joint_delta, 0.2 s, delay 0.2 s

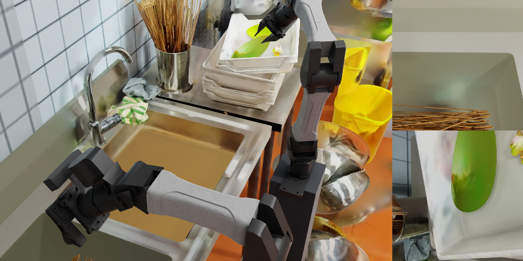R joints -60 80 96 -65 -18 47, 231 -539 569, 58 -38 -72, -77 3 -64, 28. L joints 1 71 73 -41 0 0, 338 311 497, 76 1 -65, 2 -100 0, 72. Camera -166 816 1287, 33 -71 -62, -91 -42 0

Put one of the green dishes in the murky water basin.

R464529528517551505501 L500500500500500500501
